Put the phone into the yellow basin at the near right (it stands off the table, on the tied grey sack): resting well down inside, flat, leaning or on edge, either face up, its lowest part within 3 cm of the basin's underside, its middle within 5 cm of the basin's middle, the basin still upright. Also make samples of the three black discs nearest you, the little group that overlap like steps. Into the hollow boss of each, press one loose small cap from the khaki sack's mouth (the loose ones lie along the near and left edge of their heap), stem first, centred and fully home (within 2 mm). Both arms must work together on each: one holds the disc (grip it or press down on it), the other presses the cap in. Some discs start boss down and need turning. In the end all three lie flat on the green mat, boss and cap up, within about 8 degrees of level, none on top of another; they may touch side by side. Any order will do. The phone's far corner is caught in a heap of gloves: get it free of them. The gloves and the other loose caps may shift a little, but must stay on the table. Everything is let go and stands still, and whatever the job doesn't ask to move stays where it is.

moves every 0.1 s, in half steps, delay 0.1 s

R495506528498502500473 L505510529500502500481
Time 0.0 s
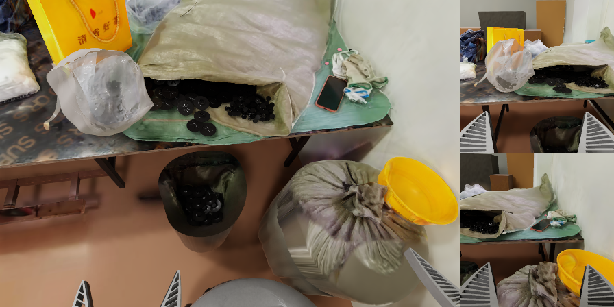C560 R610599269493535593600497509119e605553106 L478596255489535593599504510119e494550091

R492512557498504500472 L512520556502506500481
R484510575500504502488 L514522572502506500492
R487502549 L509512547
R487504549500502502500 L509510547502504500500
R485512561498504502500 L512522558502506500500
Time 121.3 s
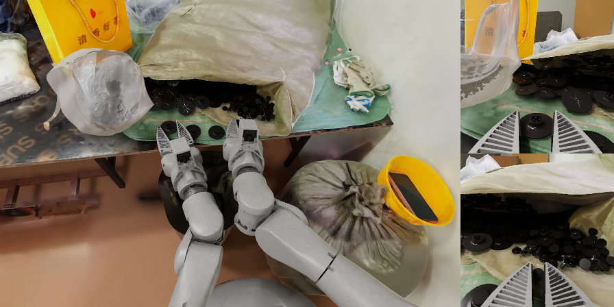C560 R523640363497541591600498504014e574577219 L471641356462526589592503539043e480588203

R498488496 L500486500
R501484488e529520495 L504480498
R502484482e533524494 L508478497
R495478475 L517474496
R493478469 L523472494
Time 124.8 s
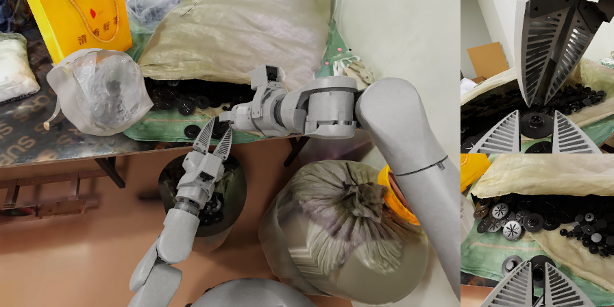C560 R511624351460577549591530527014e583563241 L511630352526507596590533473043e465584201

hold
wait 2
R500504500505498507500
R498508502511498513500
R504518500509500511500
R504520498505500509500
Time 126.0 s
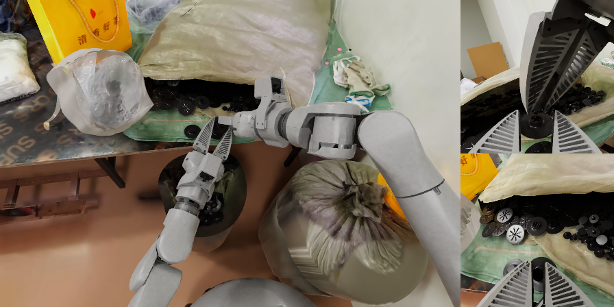C560 R510627352453570554588536531014e588570237 L511630352526507596590533473043e465584201

R498508502
R498508504
R498508502
R500504502
hold
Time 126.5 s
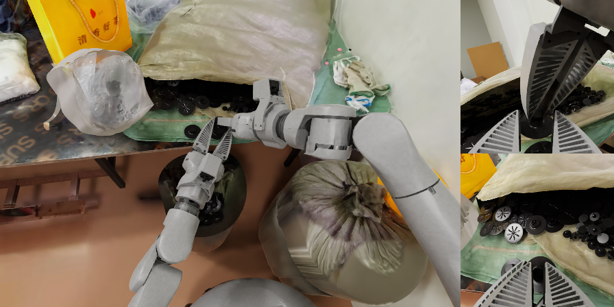C560 R510629353453570553588536531014e588570237 L511630352526507596590533473043e465584201

hold
hold
R500500500500500498514
R500500500500500498507
hold
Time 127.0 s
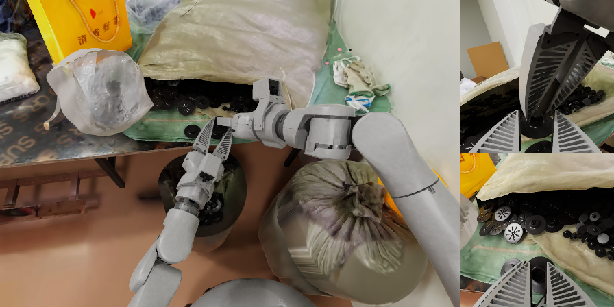C560 R509629353453570554588535531021e588570237 L511630352526507596590533473043e465584201

hold
hold
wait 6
R500498498
R502496498
R500488496
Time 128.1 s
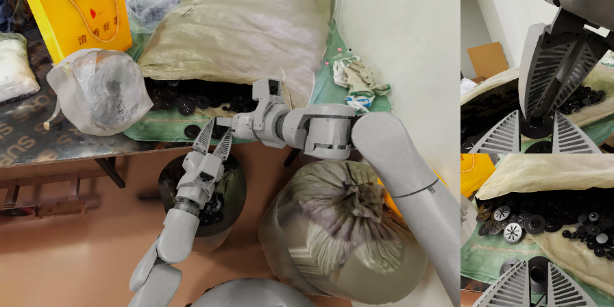C560 R510629353454571554589534531022e588570237 L511630352526507596590534473043e465584201

R502484496
R504480498
R510478503
R509482507500504504484
R507486509499504506484
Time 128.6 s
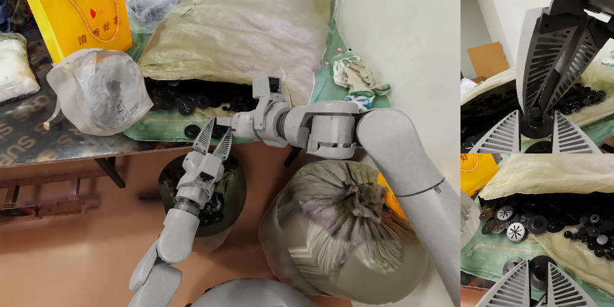C560 R510626352455571553589533532016e588570237 L511630352526507596590534473043e465584201

R503492506497502506500
R503490506498502504506
R505490507500502504505
R503490506500502504505
R504496504500502504505
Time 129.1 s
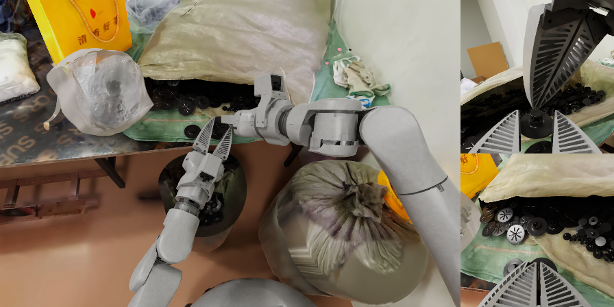C560 R510625352454571553589534531001e588570237 L511630352526507596590534473043e465584201

R502498502500502502505
hold
hold
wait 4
R498504502
R498508504
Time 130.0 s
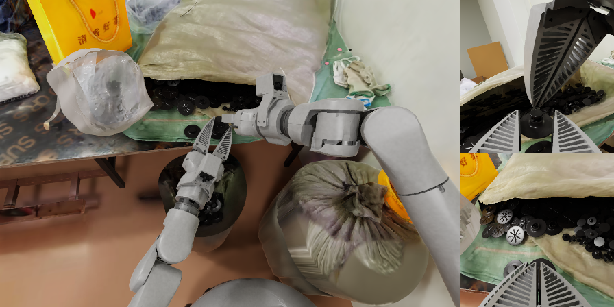C560 R511625353454570554589535530002e588570237 L511630352526507596590534473043e465584201

R498512504
R497512506
R498512504
R496514500
R494514497
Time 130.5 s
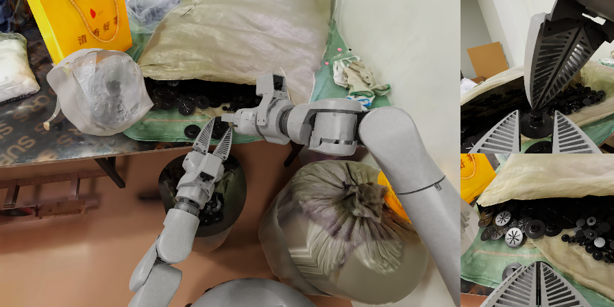C560 R510626354453570554588537529002e588569237 L511630352526507596590534473043e465584201

R494516497
R494514497
R496516496
R496512496
R496510496
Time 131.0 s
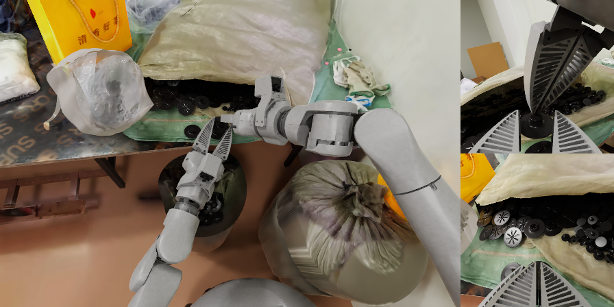C560 R510628355453570554588537529002e588569237 L511630352526507596590534473043e465584201

R501498492
R503486488
R504480484
R507478487
R505488492
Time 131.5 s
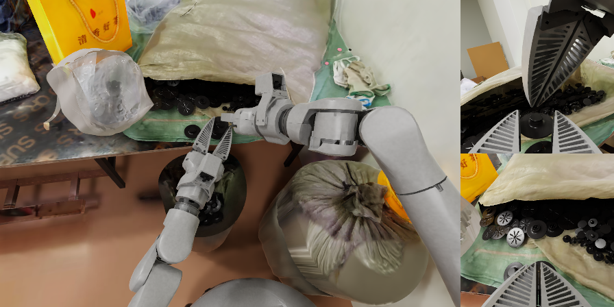C560 R510624353454570554589535530002e588570237 L511630352526507596590534473043e465584201

R503500494
R502504496
R502504496
R502504496
R502504496
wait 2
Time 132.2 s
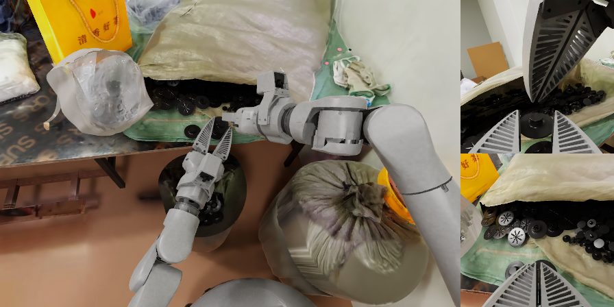C560 R511623352454570554589535530002e589570237 L511630352526507596590534473043e465584201

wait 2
R528490499 L476504501497488494490
R557478498 L449508503493474487490
R546486501 L462516498493480491490
R541492492507502493540 L462520496491480491490
R546488485515506488540 L441516502489472487490
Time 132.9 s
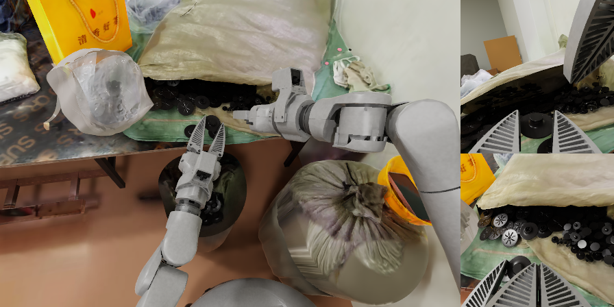C560 R519620352454570555589534530011e593573236 L503630353514508599595527484043e466586198

R549490477522508484540 L436518499490468483490
R545496473524510481540 L438520499490466483490
R541500472526510479530 L440522499488466485490
R530502465529508477513 L442520500488468485490
R532502465529510477500 L440518499490468483490
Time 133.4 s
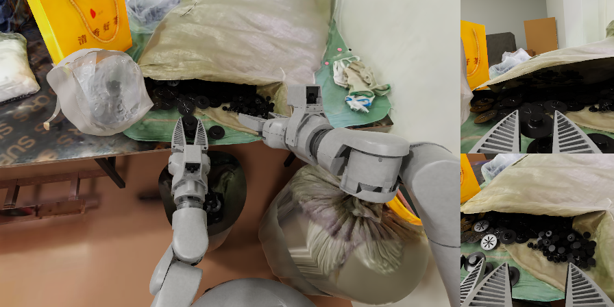C560 R532616348470563572595514527077e598584224 L486632355487516598598514510043e470588195

R530500463528510479500 L438518499490468483490
R513502473515504488500 L449516503492472485490
R496508485505498494500e481512470 L459518504493476487490e534504520
R490504495e468506478 L476526501495486493490
R493504493 L494532499496496498490
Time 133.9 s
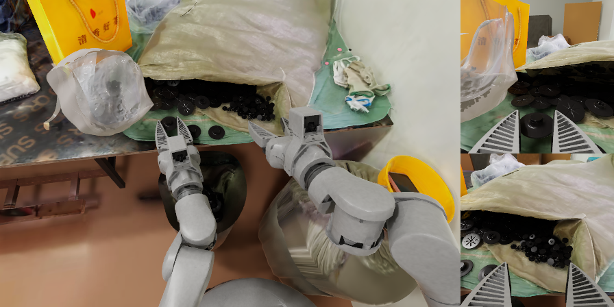C560 R537615344481554582597499523078e601591213 L472636355467525591594503533043e476589198

R494500495 L498526498
L500518500
R496498500 L500508500500500500514
R496498500e477502487 L502502500500500500505
Re473502487 L502498500500500500511
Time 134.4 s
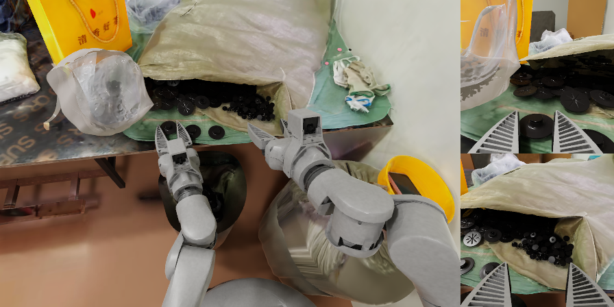C560 R537616343481554582597499524078e599591212 L471640355466526590594503534048e478589200

R498504496 L502496500500500502506
R504502500 L502496500500500502505
R504502502 L500498498
L503488490
L506478481
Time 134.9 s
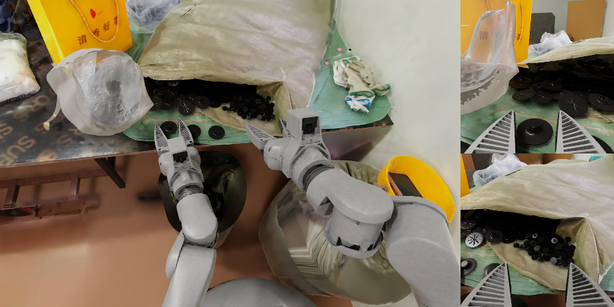C560 R536615343481554582597499524078e597591210 L472638356466525591594503534055e477590199

Re485500492 L518474462
Re483500490 L526474446
R496502496 L521488456
L525490456490506499540
L530480449486510498540
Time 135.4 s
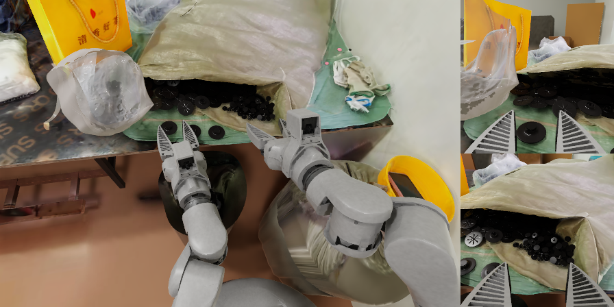C560 R536616343481554582597499524078e595591209 L477630348467526591594503534064e476592190

L521484456488508499538
L523486454484512498520
L530478449476518495510
L522484464484514498500
L522486466486514498500
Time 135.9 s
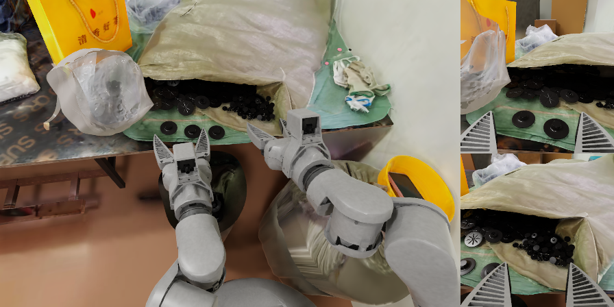C560 R537616343481554582597499524078e594591209 L484623337478538590597504523109e470593181

L526488463482516496500e491498487
L524480464484514498500e495500491
L519494476490508499500
L512496481492506499500
L510494481490508499500
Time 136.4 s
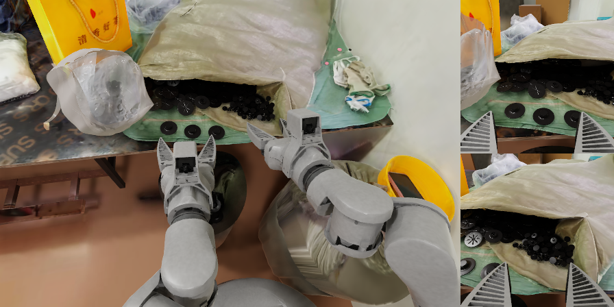C560 R537616343481554582597499524078e594591209 L489619331488548587599503512109e468592179

Re490500497 L510492481490508499500
Re489500495 L508490485494506499500
R496502498 L507494489494504499500
L507496491494504499500
L507496491
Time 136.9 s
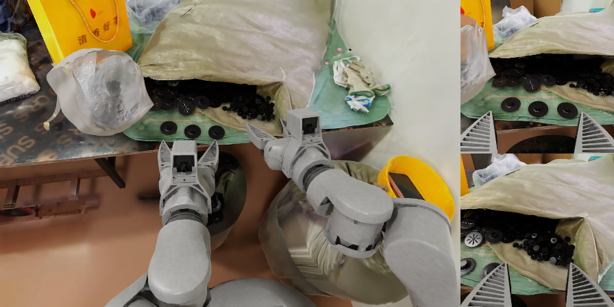C560 R537616343481554582597499524078e593591208 L491617327493553584600503507109e467592179

L505496490496502500500
L505498490496504500500
L505496492e483492506
L503500494e483492504
hold
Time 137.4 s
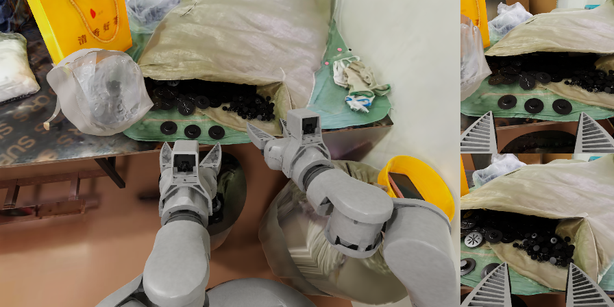C560 R537616343481554582597499524078e593591208 L493616325495555583600502504109e466591180

hold
hold
hold
hold
hold
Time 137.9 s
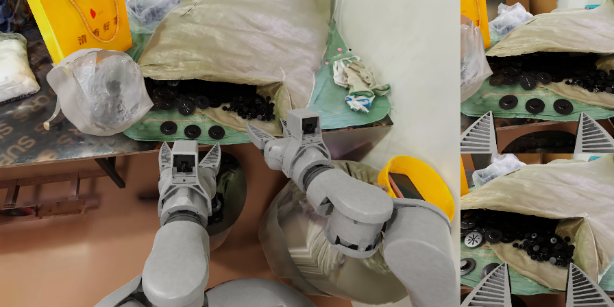C560 R537616343481554582597499524078e593591208 L492616325495555583600503504109e465591180

hold
hold
hold
hold
hold
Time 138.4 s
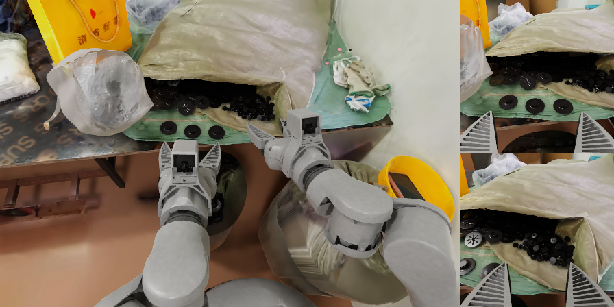C560 R537616343481554582597499524078e593591208 L492616325495555583600503504109e465591180

hold
hold
hold
hold
hold
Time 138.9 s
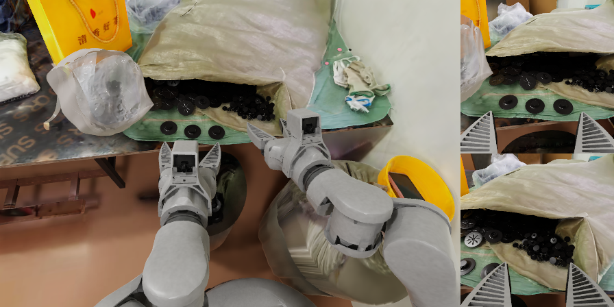C560 R537616343481554582597499524078e593591208 L492616325495555583600503504109e465591180

done
